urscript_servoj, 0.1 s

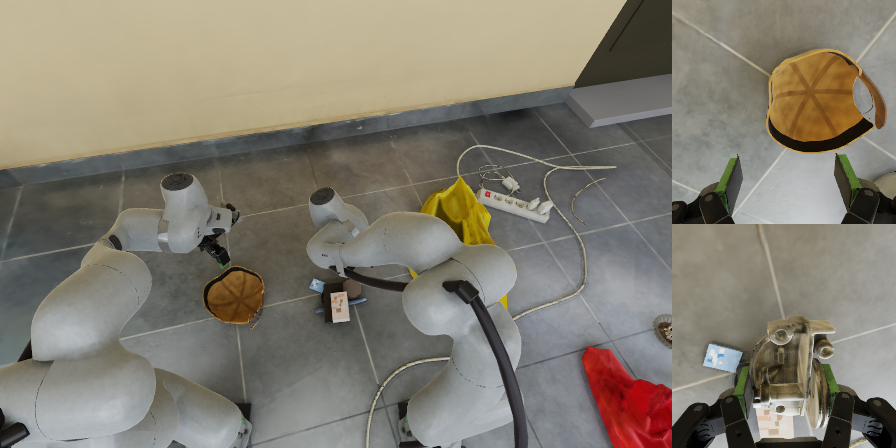R joints 15 17 16 -120 -17 129 41, 491 -48 121, 1 -17 -98, 4 -98 17, 63. L joints -22 -21 26 -143 11 123 36, 426 335 244, 0 0 -100, -64 -77 0, 84. Camera -128 4 1224, 57 -3 -82, -1 -100 3
servoj([0.2677, 0.2898, 0.2831, -2.0973, -0.2976, 2.2590, 0.7089]) # right
rq_move(72) # right
servoj([-0.3913, -0.3631, 0.4459, -2.4948, 0.1907, 2.1440, 0.6309]) # left
rq_move(10) # left

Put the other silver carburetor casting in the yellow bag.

servoj([0.2342, 0.2279, 0.2787, -2.1417, -0.2868, 2.2616, 0.6483]) # right
rq_move(188) # right
